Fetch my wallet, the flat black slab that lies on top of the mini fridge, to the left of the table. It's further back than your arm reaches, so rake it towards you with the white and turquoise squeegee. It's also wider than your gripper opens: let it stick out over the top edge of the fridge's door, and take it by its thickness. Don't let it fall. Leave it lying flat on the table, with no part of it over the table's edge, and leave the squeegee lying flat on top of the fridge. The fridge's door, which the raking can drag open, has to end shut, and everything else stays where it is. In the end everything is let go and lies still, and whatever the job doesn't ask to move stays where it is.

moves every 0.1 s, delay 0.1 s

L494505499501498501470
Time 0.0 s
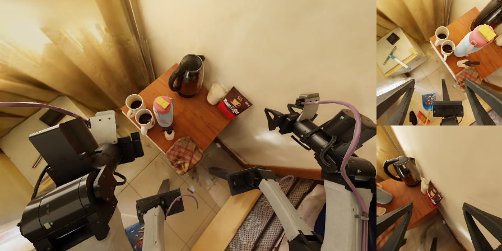C574 R596613297481555581597500522090 L462614264487587547597501523090

L489510497502497501470
L478520495504493503485
L469523494507491505500
L461528495510490507500
L454530498512489509500
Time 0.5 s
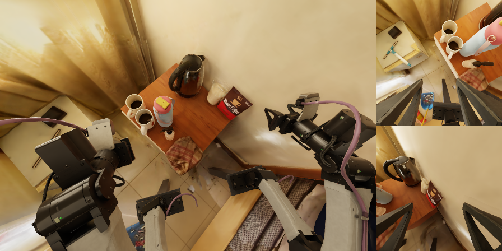C574 R596613297481555581597500522090 L456623260483587545595502532060

L451530500513489510500
L450528503514489511500
L451525504514490512500
L451523505515490512500
L453521505514491512500
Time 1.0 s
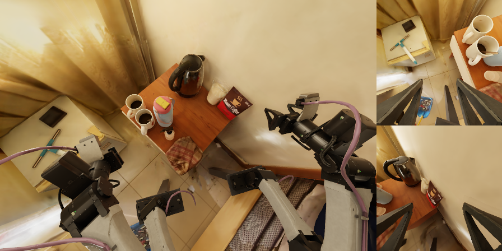C574 R596613297481555581597500522090 L439642254468583546586505551060

L454519505514491512500
L456519506513492512500
L457521506512492511500
L458520505511493511500
L459519505511492511500
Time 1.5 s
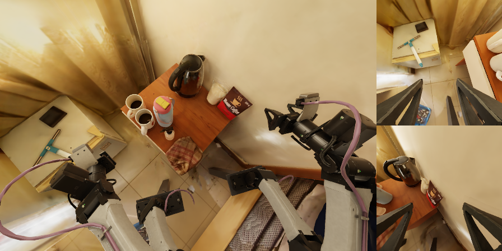C574 R596613297481555581597500522090 L425657251454576547577507563060

L461517504512492511500
L462517504512492510500
L462516503511492510500
L463516504511493510500
L464516503511493511500
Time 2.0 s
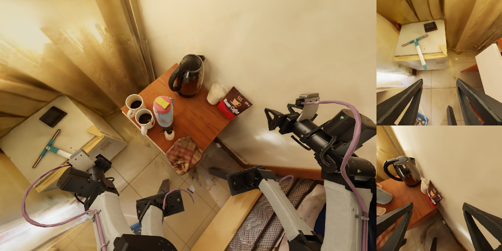C574 R596613297481555581597500522090 L413671248445570546569507572060

L465517502510493511500
L465517502510493511500
L465516502510492511500
L464517500510492511500
L464518499510491511500
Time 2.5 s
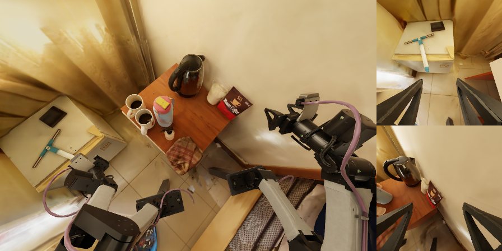C574 R596613297481555581597500522090 L404685247438565544562505578060

L462520498509491511500
L460520499510490512500
L456519499510490514500
L455520498510490514500
L455523497510489514500
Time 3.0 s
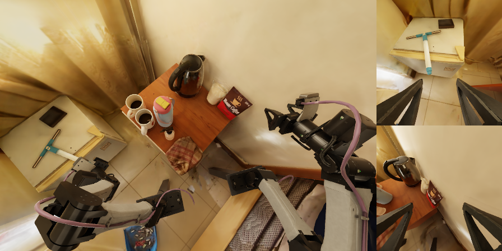C574 R596613297481555581597500522090 L395702245431560541553503585060

L456526496509489513500
L459527495509489512500
L463527493508489511500
L470520493507491509500
L476514494506492508500
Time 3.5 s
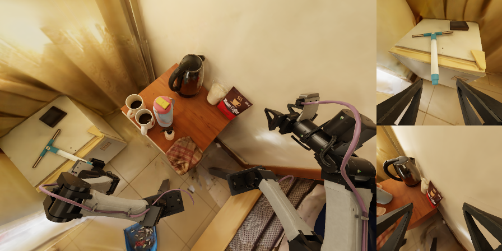C574 R596613297481555581597500522090 L381719243422551536542501591060

L485504496505495506500
L490499498504496505500
L495497498503498504500
L496497498502498503500
L497499498501499502500
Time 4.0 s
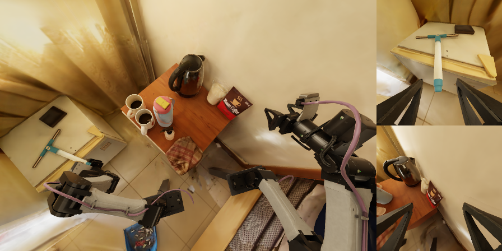C574 R596613297481555581597500522090 L377721242418546534538499592060

L497500498
L497500498
L497500498
L497500498
L497500498
L498500498
L499501498
hold
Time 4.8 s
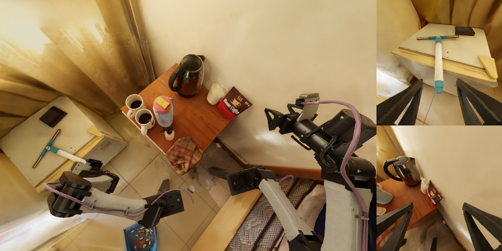C574 R596613297481555581597500522090 L376720242417545534538499593060

hold
hold
L497505500
L495510501
L490518503501499501500
L488524504
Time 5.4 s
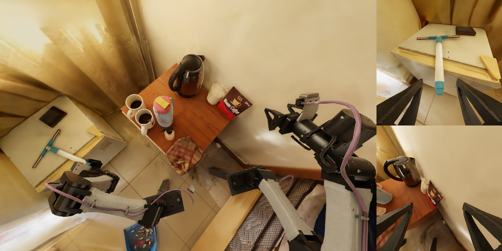C574 R596613297481555581597500522090 L375722242417544534537499593060

L489526503
L491526503
L493522502
L495521502
L497520501
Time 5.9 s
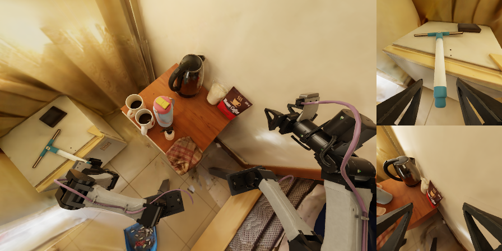C574 R596613297481555581597500522090 L370731243416541534537499593060

L499520500
L501516500499500497500
L503511499499500497500
L503507499
L502505499
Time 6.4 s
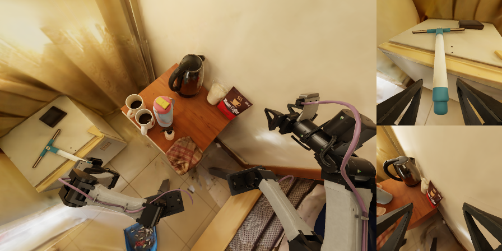C574 R596613297481555581597500522090 L369736244416541534537499593060

L502505499
L502505499
L502505499
L502505499
L502505500
L502503500
L501502500
hold
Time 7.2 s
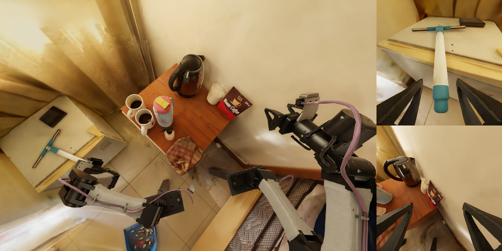C574 R596613297481555581597500522090 L369737243416543534537499593060

hold
L501501500500500500460
L500501500500500500460
L500501500500500500460
L501501500500500500473
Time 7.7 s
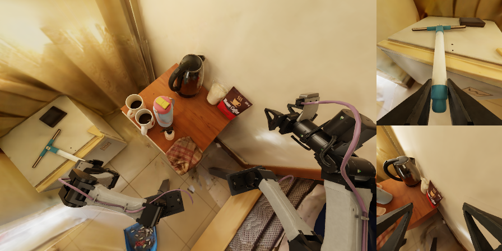C574 R596613297481555581597500522090 L369737243416543534537499593028

L501501500500500500474
L500500500500500500474
L501501500
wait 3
L499495501
L498489501
L496477502
L493466503500501499490
L488451505
L482440507500501501490
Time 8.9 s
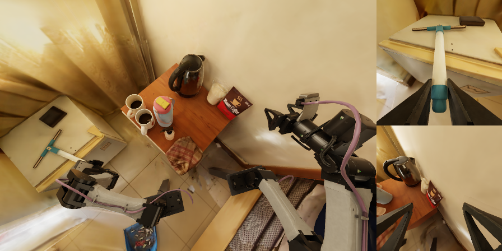C574 R596613297481555581597500522090 L370735243418547533537499593027

L476432511501502503490
L470427516501502505490
L464433522500504505490
L464443526499505504490
L461457531498507502490
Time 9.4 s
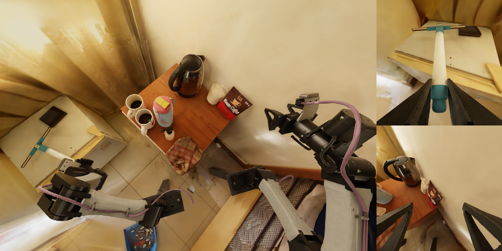C574 R596613297481555581597500522090 L363719245420551532537499593027

L461465534497508501490
L462469538497509501490
L463471540497509502490
L467475539497509501490
L471484536496509500490
